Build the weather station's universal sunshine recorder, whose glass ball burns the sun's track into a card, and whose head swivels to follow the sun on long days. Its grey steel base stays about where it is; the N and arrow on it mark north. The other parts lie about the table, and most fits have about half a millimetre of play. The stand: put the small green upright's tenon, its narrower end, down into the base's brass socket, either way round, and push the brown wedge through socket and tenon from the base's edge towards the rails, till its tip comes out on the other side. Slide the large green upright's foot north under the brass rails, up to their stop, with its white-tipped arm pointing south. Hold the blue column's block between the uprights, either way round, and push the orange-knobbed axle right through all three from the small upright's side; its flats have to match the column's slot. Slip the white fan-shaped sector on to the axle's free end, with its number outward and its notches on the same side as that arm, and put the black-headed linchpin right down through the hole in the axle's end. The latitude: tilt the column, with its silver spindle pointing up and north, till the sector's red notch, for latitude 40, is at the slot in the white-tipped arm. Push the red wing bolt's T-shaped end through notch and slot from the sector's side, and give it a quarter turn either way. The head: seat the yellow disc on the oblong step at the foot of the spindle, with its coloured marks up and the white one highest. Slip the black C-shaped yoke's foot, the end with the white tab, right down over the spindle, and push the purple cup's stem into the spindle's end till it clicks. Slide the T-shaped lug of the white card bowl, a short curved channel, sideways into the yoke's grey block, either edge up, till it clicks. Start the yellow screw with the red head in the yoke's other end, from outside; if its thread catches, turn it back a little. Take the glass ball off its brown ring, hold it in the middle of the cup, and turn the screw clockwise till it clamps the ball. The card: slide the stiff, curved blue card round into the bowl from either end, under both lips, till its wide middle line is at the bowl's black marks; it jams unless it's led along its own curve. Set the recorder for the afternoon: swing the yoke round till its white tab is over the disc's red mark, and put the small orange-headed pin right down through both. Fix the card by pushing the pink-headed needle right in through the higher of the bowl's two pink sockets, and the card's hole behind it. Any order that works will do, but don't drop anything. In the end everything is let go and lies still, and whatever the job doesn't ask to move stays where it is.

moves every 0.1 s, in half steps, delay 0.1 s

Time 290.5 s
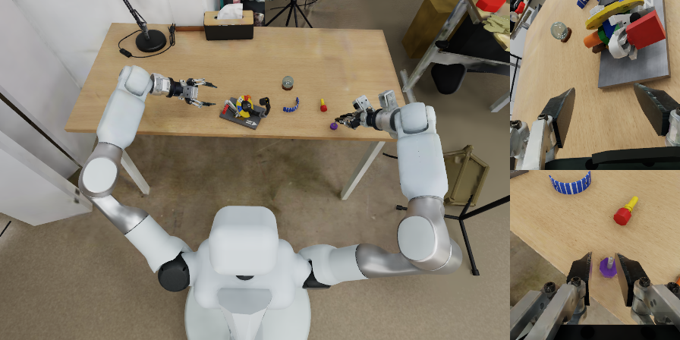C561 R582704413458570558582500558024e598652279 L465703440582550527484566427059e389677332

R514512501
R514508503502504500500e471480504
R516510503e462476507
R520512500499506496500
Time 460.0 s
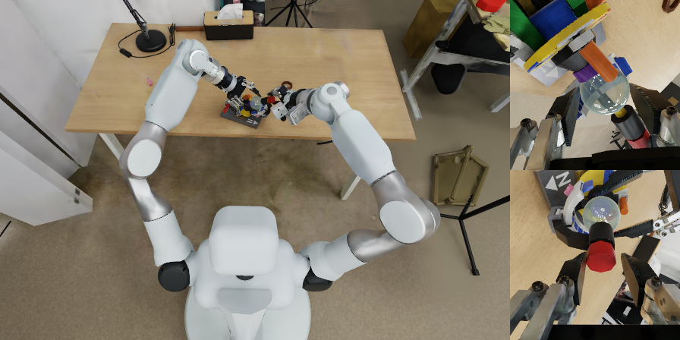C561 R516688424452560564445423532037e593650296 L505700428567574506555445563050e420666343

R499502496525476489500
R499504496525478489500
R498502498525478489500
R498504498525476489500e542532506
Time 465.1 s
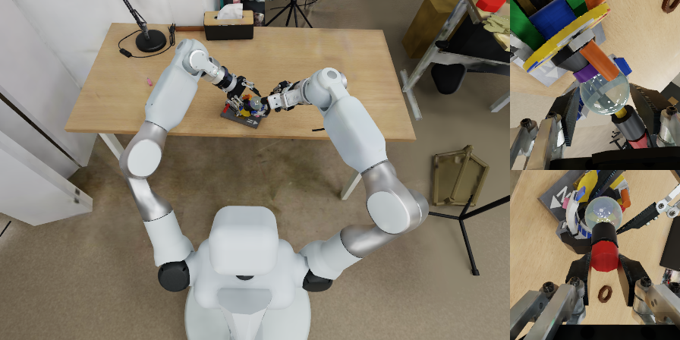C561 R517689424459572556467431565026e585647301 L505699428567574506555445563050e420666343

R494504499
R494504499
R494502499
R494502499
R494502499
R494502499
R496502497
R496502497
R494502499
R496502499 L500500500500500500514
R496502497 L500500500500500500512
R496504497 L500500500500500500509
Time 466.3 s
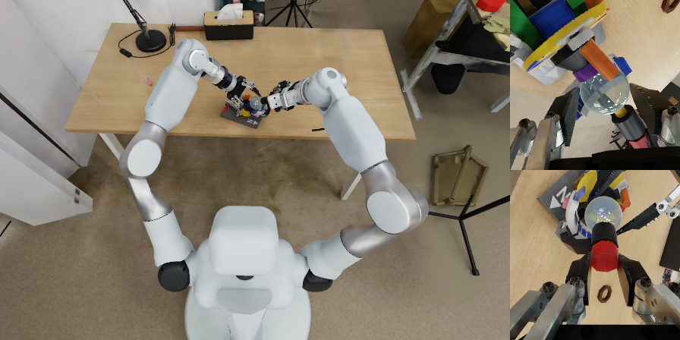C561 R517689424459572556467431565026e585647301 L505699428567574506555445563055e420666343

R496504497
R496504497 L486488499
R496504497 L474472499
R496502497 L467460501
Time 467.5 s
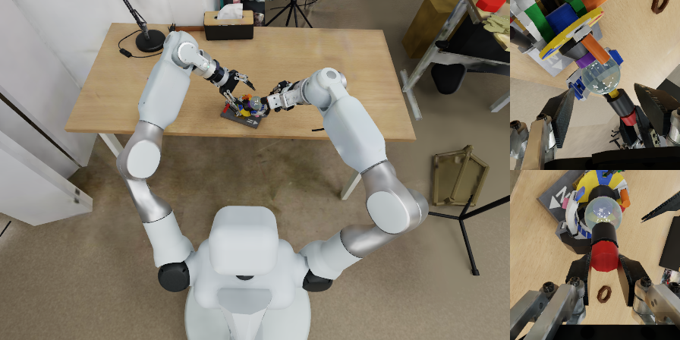C561 R516689424459572556467431565026e585647301 L499692427567574506554445563060e420664340

hold
Le493506503
Le493506505
Le493506505
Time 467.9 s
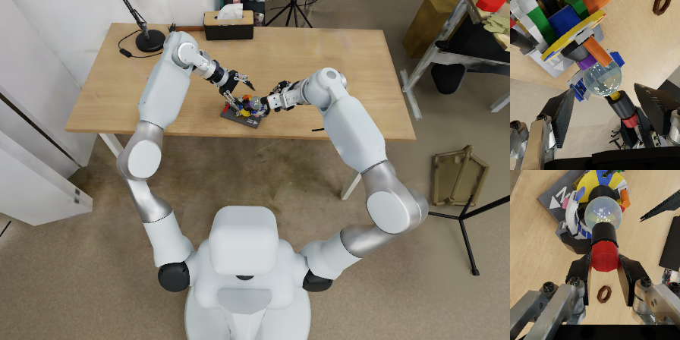C561 R516689424459572556467431565026e585647301 L498692427567574506554445563060e420664340

Le493506505
Le493506505
R500500500500500500518 L518476504498496489464
R500498500500500500518 L533454509499492477464
R502498502500500500514 L542442513500490471474
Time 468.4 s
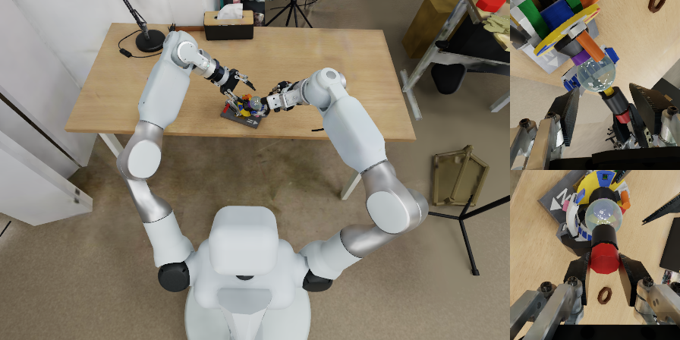C561 R516690423459572555467432565033e585647301 L501689428571570507550443565041e420664340

R507492506 L541444508497490473492
R507490506 L540450504497492477500
R515474495 L540448506497492475500
R522460484 L539442510497490473500
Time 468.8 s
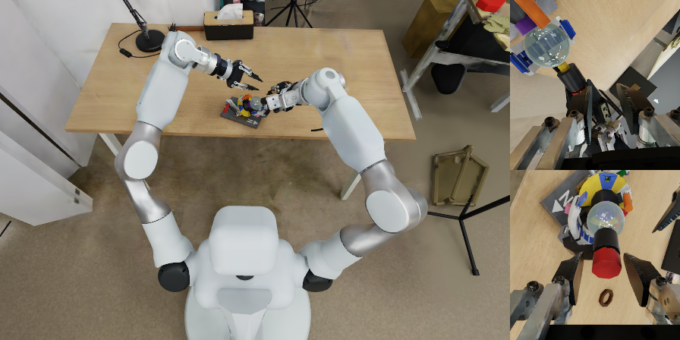C561 R516690423459573555466432565042e585647301 L509678430582556512533436569025e418664340

R522458484502502502500 L533452509497492477500
R516448491493502513500 L535444509497490473500
R513436497487502524500 L540430516497486467500
R515436507486504528500 L536430515495486466500
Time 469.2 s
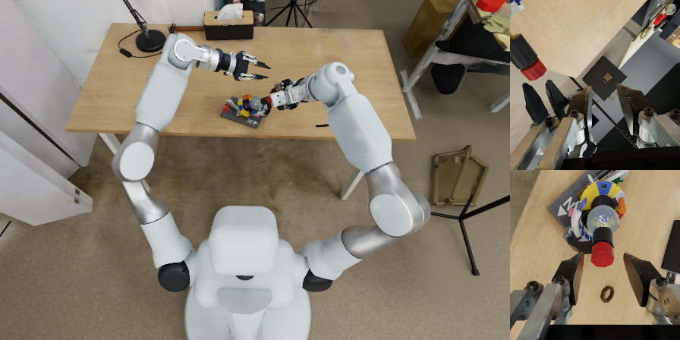C561 R518683419455573551470434568042e587648300 L516665433591538519514432572025e416664339

R514450509486504528500 L532436515494488468500
R511468508490504520500 L520458510496492479500
R513476509489504522500 L516458511494492478500
R509478504485502525500 L516442520494488470500
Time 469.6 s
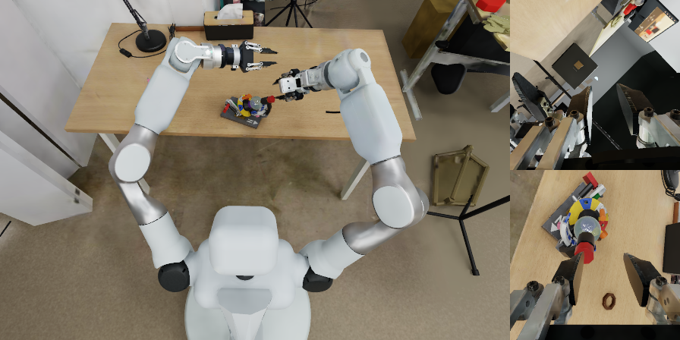C561 R518675419443569545482436575042e589651305 L521652437595520526494434575025e414664338

R515486507488504518500 L511460515496490479500
R513490509490504520500 L511464517494490478500
R507494504485502525500 L509446524491486472500
R515502507488504518500 L505462515494492480500
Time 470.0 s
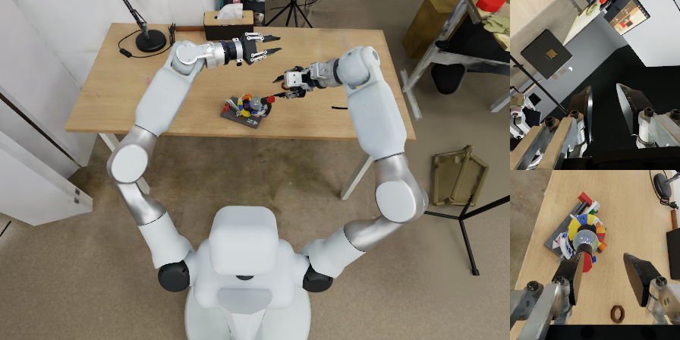C561 R518673419433564538492442581042e593654309 L523641441594503534475440576025e413665338

R511508506488504520500 L503464517494492480500
R505514503484502527500 L498448530491486472500
R513518507488504518500 L498464518494490478500
R511526506488504518500 L496466520494490480500
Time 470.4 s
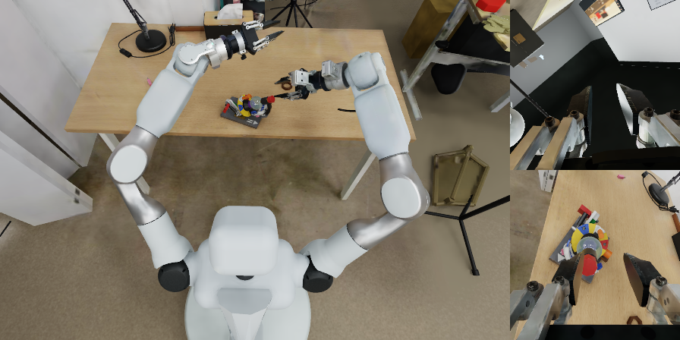C561 R520675420424556533501451587042e598659312 L523631446590489542459449576025e412665338

R506532501485502525500 L489452533491484472500
R513534505486502518500 L496466520494490480500
R503540507489502516500 L496474518492492480500
R494546507487502522500 L485460534488484471500
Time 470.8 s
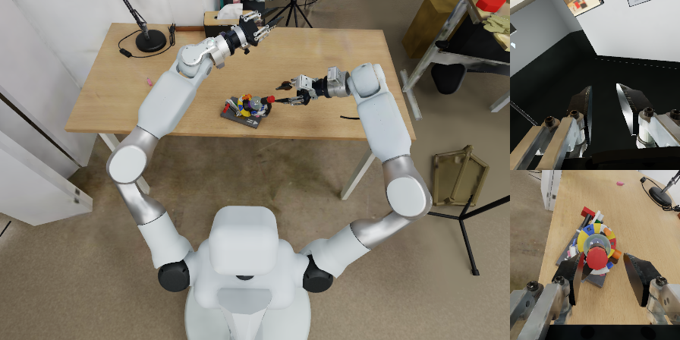C561 R520681420417548529508459591042e603664314 L521622451584477550445460573025e412666339

R485556511489502514500 L480458537486482469500
R469540514495502505500 L481464535486484469500
R474514507 L474472540486484469500
R493506503e505508505 L470476539486484469500
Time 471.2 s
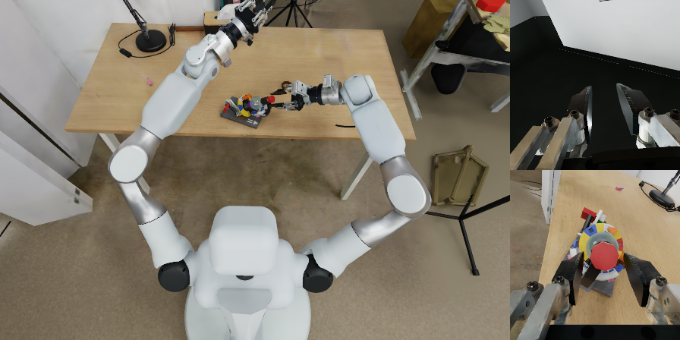C561 R515689422414543527512465593042e605668316 L515613459569465563429482568025e413666340

R505496505e508508502 L466480538484482468500
R507496506 L464486538482484470500
R507496506 L459494539482484470500
R509498506 L450496543482482470500
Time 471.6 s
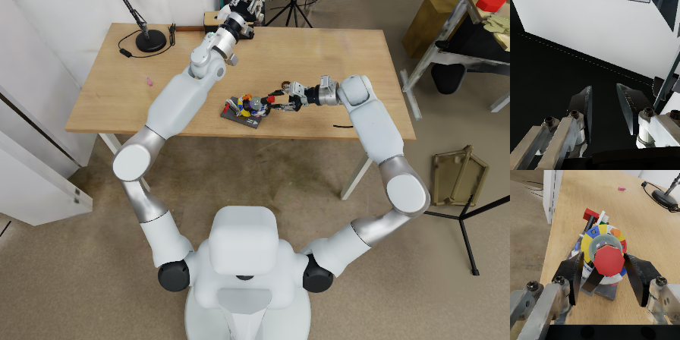C561 R514689422413543526511465593042e606668317 L507609467551459576419507559025e415667342

R507498504 L447502542482484470500
R505498503 L445504542482484470500
L443512541480482469500
L447514538478484469500
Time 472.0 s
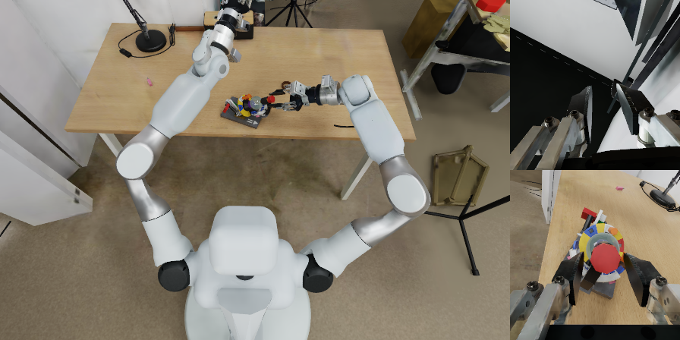C561 R515689423414542527512465593042e606669317 L496609475535461585417529547025e417668343

L450520533477486471500
L447524532477484471500
L447534528477486471500
L452540523477488471500
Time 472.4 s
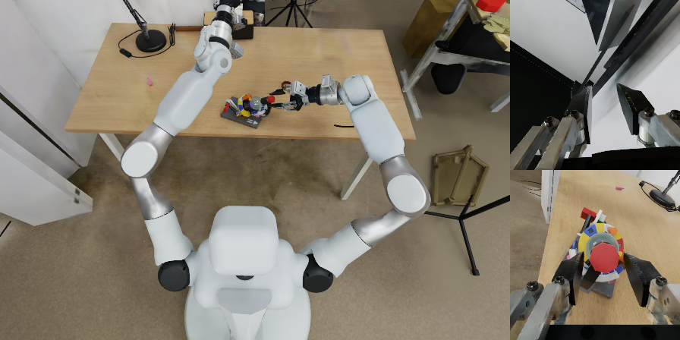C561 R515689423414542527512465593042e606669317 L484614482515472595423556529025e420669345

L451548519475486471500
L456550516473488470500
L465556511473490472500
L459562510473490472500
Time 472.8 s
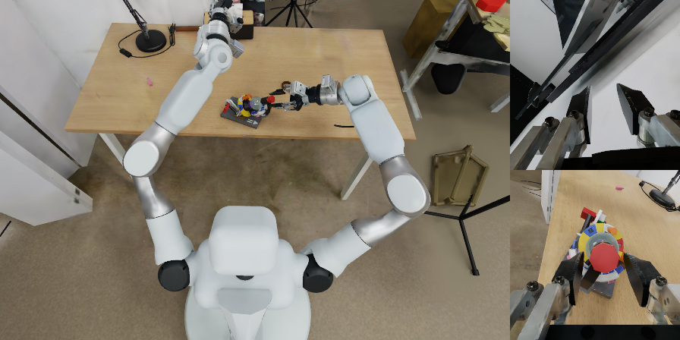C561 R515689423414542527512465593042e606669317 L474623486502488599435575510025e421670346

L476540505485494483500
L479542502485496485500
L471560500478494479500
L477548501483494482500
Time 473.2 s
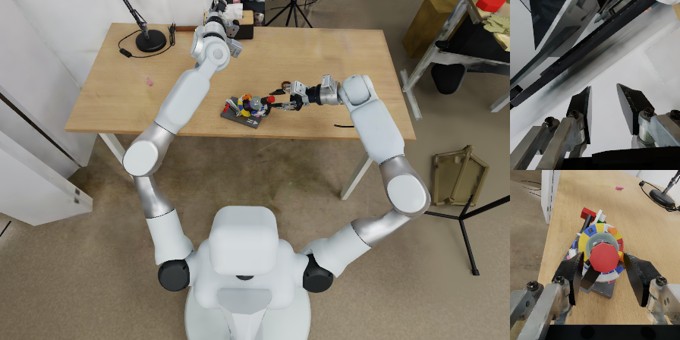C561 R515689423414542527512465593042e606669317 L469633487496502600446584496025e421671347

L482550498481496482500
L479564494474496476500
L480544496483496484500
L484546491483496482500
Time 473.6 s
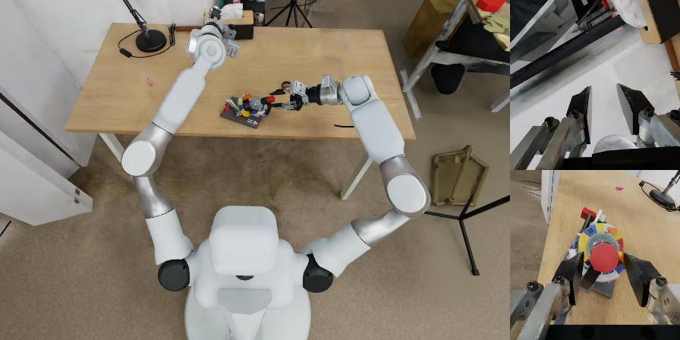C561 R515689423414542527512465593042e606669317 L465644486495518598459589482025e420672348

L487566483474498476500
L490546490483498484500
L495542485483500484500
L501560474474500478500e485500495
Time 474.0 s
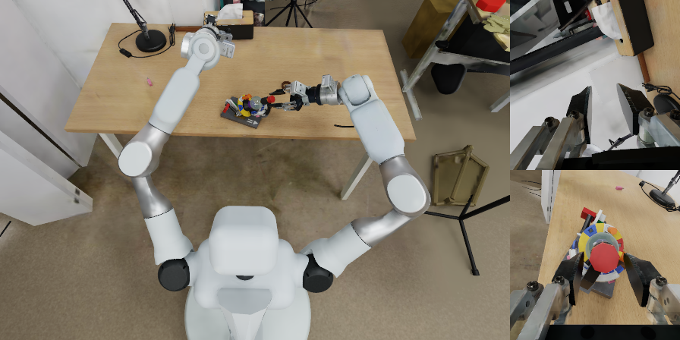C561 R515689423414542527512465593042e606669317 L462653483497531595470590469025e418673348

L498544481483500484500e487498493
L500538478484500487500
L508552463478502479500
L508540471481502484500
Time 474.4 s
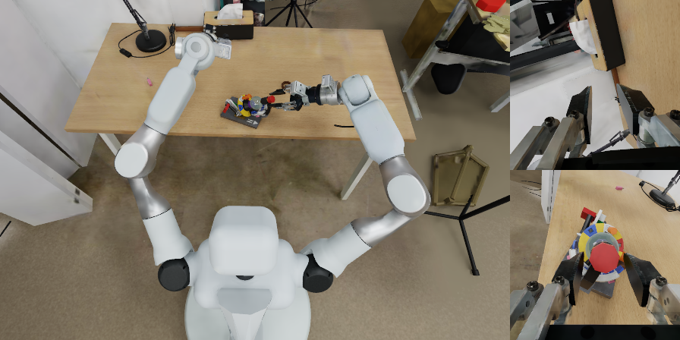C561 R515689423414542527512465593042e606669317 L463664478502545589482588456025e415674347

L512542470483504484500
L521552459477506481500
L513546466481506484500
L517542465481506484500
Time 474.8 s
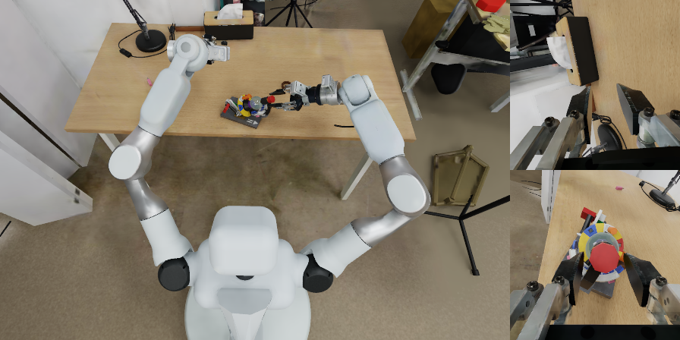C561 R515689423414542527512465593042e606669317 L465672471511556582492583444025e411675346

L522552453475506481500e476504489
L516542462481506484500e478498487
L514534460482506486500
L523534448479508481500
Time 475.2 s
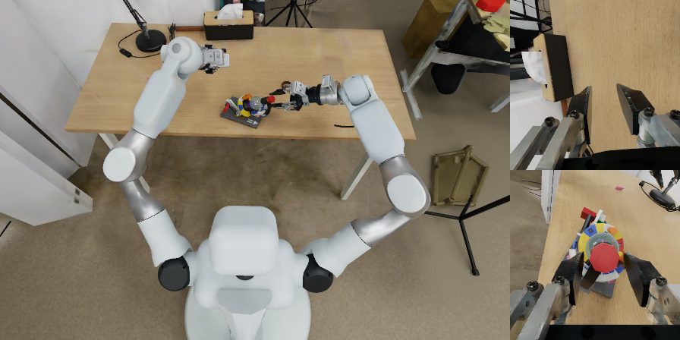C561 R515689423414542527512465593042e606669317 L469681463522565572499574433025e406677345

L521528455483508484500
L522526453483510484500
L533524439479514481500e477496481
L524518450482512486500e482488478
